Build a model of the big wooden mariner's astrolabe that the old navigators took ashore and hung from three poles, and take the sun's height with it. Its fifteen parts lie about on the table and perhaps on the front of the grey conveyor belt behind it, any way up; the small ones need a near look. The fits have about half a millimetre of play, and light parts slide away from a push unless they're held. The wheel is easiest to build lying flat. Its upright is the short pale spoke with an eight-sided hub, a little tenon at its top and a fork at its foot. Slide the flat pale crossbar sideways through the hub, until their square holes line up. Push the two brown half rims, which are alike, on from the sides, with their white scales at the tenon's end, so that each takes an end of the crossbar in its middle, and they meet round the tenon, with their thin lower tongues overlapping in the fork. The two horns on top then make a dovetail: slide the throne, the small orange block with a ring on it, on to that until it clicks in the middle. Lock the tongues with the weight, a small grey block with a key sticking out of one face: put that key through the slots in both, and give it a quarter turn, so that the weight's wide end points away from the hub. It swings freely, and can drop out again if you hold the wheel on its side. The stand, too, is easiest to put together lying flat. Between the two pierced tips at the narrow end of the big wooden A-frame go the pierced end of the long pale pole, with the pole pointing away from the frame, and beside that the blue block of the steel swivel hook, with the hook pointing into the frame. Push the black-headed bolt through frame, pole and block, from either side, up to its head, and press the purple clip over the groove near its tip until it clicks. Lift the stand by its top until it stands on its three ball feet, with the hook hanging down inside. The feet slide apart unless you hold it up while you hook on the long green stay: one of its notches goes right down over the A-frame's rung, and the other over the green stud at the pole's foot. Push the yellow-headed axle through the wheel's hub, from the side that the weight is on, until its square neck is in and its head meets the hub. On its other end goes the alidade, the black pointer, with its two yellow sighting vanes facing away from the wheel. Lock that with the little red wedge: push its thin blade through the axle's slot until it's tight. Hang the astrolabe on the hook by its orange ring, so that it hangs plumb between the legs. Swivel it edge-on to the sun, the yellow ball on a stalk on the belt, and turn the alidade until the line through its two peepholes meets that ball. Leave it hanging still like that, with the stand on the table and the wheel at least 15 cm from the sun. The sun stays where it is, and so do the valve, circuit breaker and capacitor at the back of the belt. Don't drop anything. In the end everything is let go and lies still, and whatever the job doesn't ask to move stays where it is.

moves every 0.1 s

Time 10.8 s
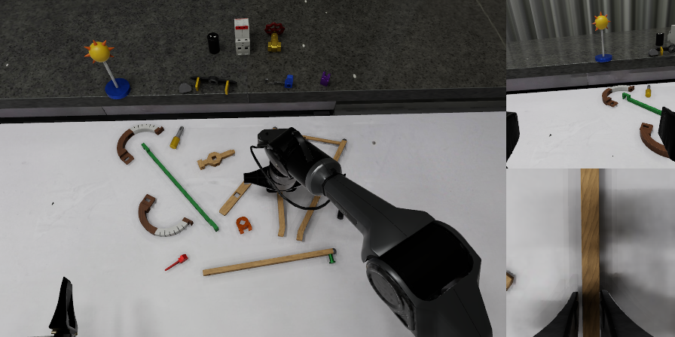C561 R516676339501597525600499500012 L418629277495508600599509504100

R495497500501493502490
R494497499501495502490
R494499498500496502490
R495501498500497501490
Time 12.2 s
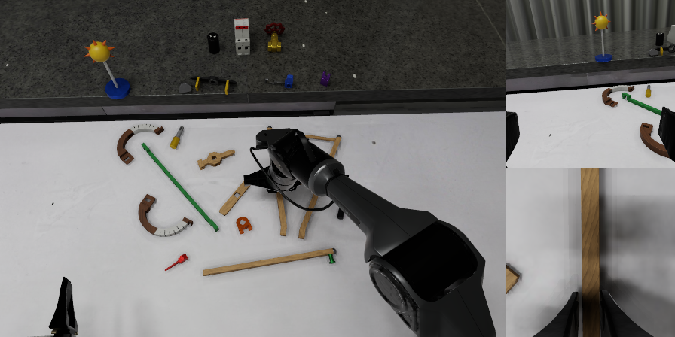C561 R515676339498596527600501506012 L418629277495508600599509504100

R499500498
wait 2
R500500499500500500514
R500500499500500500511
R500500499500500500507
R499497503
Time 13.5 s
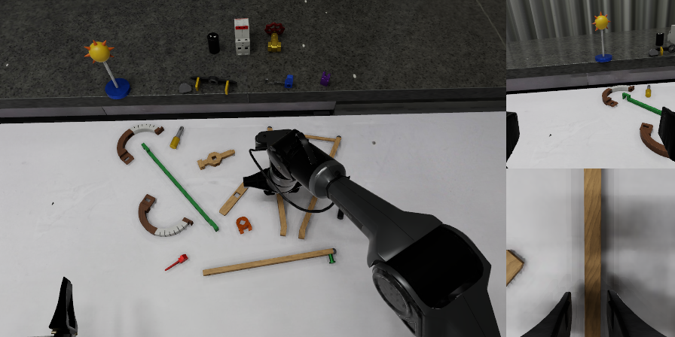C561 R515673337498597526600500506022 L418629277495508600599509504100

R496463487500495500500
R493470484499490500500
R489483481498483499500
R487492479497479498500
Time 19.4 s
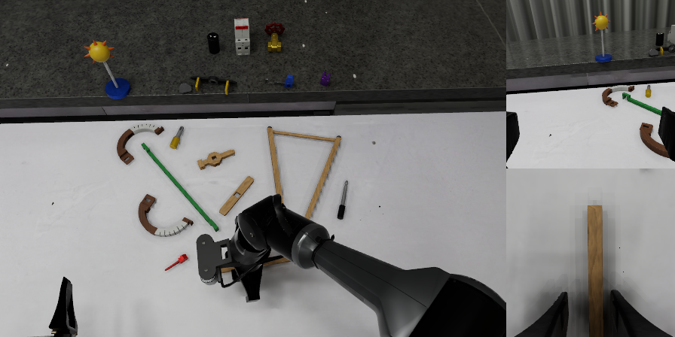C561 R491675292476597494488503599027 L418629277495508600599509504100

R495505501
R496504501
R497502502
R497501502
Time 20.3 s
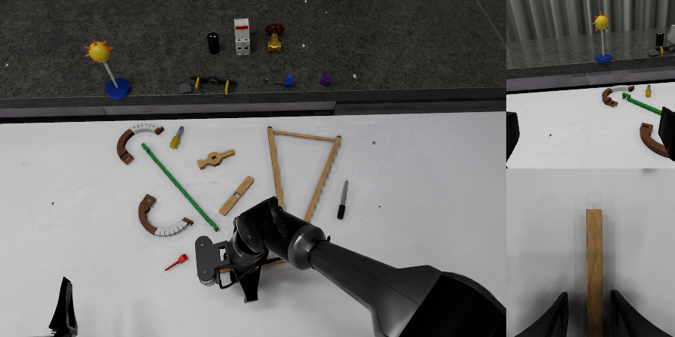C561 R490677292475597494488503599019 L418629277495508600599509504100

R499499501501500501474
R500499500500500500489
R500499500500500500491
R500499500500500500491
R500499500500500500491
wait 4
R500491500
R500484500
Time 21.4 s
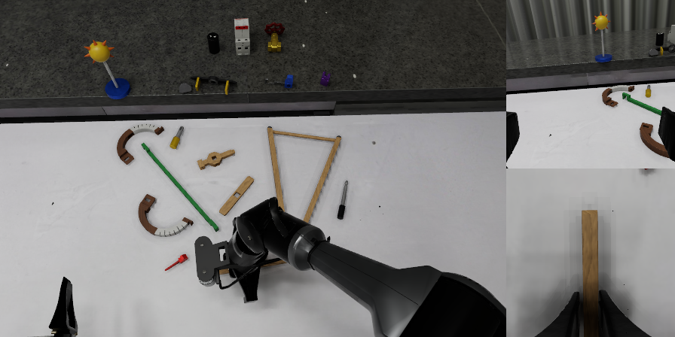C561 R490677292475597494487502599010 L418629277495508600599509504100

R500473501
R500464502
R504463502501505500491
R508465501501510499491
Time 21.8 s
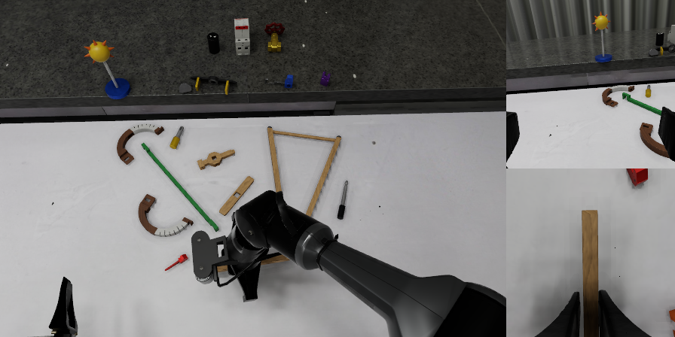C561 R490667291475597495489503599010 L418629277495508600599509504100

R514472500500517499491
R517477500500521498491
R519484500499524498491
R522489500498525497491
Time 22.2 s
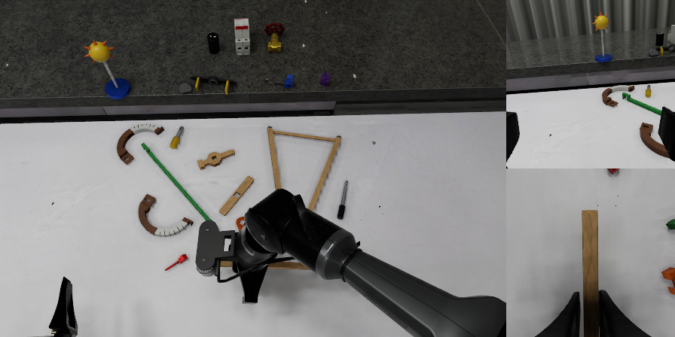C561 R495660290475597500511503599010 L418629277495508600599509504100

R522492500498526497491
R522493501499526497491
R521495503500526498491
R521497504500526498491
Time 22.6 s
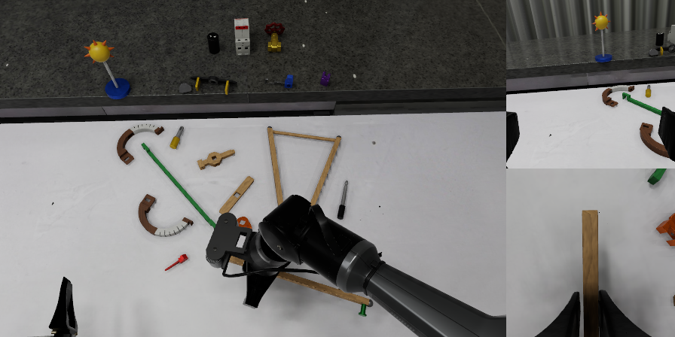C561 R501657289478598504538505592010 L418629277495508600599509504100

R520499505500526498491
R518499506500526498491
R517501508501526498491
R518502508501526498491
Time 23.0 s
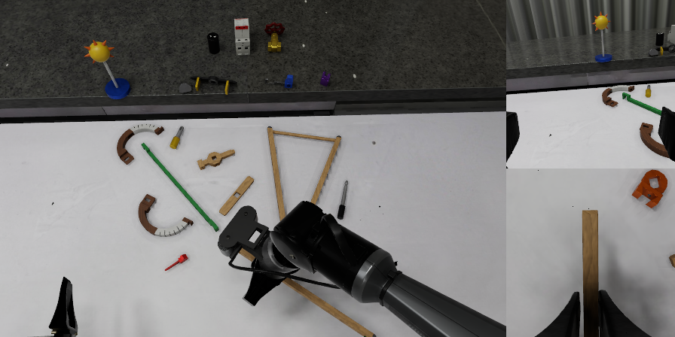C561 R506657289482598509562504578010 L418629277495508600599509504100

R518504509501526498491
R517505510502526499491
R516507511502526499491
R515507513503525499491
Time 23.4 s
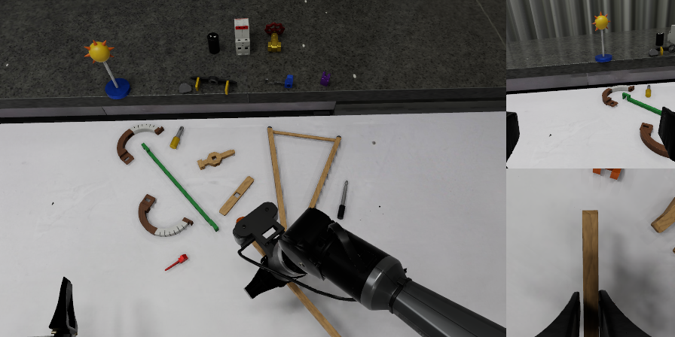C561 R511658289487598512582504557010 L418629277495508600599509504100

R514509514504525499491
R514509515504525499491
R513511515504525499491
R513512516504525499491
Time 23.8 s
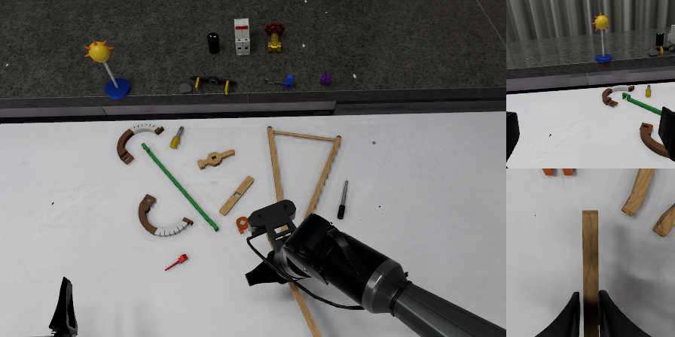C561 R515661291492598517595502532010 L418629277495508600599509504100

R513514516504525499491
R513516516504525499491
R513519516504524499491
R512519516504521498491
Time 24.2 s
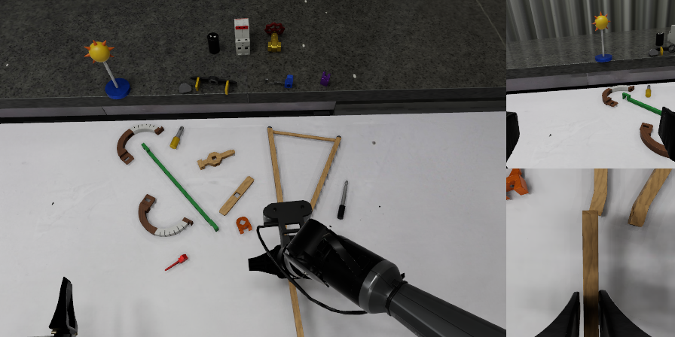C561 R518664293497598521600502504010 L418629277495508600599509504100

R511516514503516498491
R509514513503512498491
R508513512503510498491
R508513512503509498491
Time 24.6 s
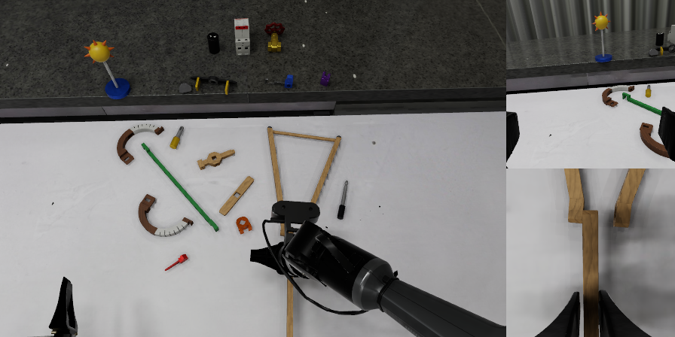C561 R519668294500598522599503488010 L418629277495508600599509504100

R508513511503508498491
R508512511503506497491
R508512510502506497491
R507509510502503497491
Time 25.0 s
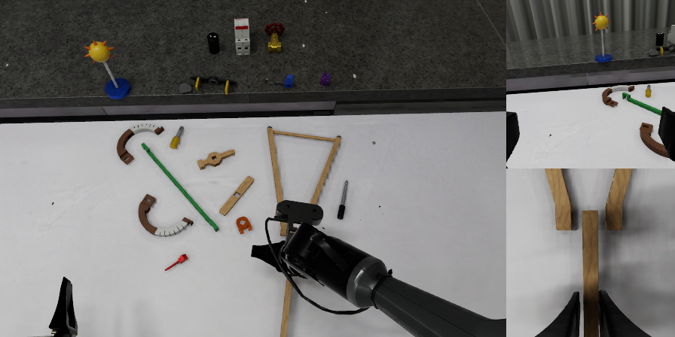C561 R520670295502597522598503480010 L418629277495508600599509504100

R506507509502501497491
R506505508502499497491
R505505508502499497491
R505505508502499497491
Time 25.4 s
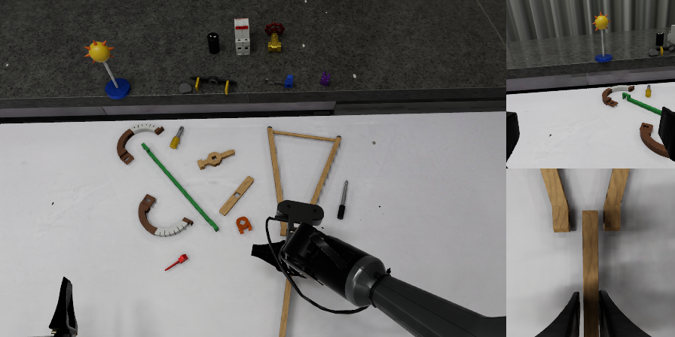C561 R520671296503597522598502479010 L418629277495508600599509504100

R505505508502499497491
R504503506
R503501504
R501500502
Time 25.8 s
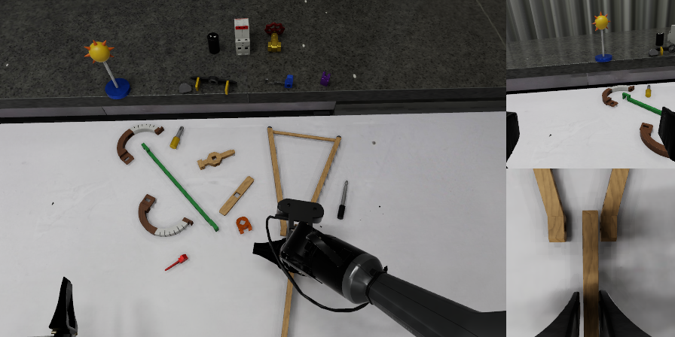C561 R521672297505597524598500480010 L418629277495508600599509504100

hold
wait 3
R500504500
R500507500
R500508500
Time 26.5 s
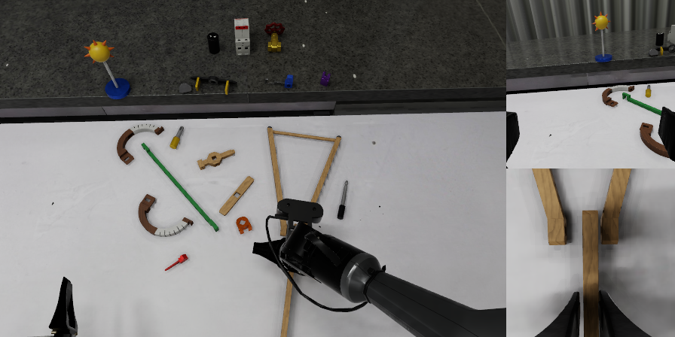C561 R521673298505597524598501479010 L418629277495508600599509504100

R501509499500500501491
R502509498
R502510498
R501508499
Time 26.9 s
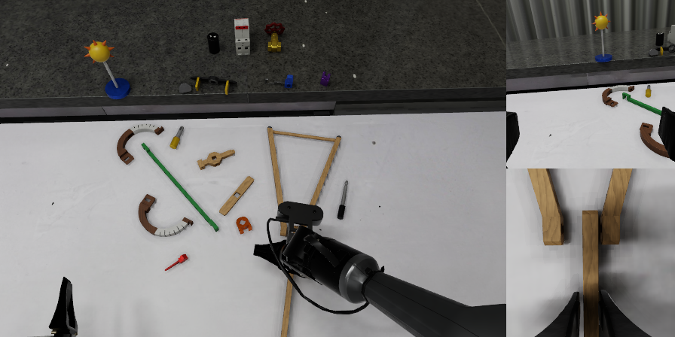C561 R521676297504597525598501479010 L418629277495508600599509504100

R502505499
R503503498
R503503498
R502502498
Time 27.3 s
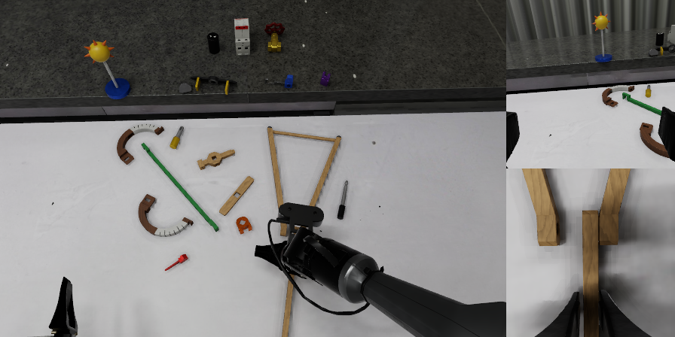C561 R522677297504597524598501479010 L418629277495508600599509504100

hold
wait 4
R501500499500500500514
R501500499500500500511
R500500500500500500507
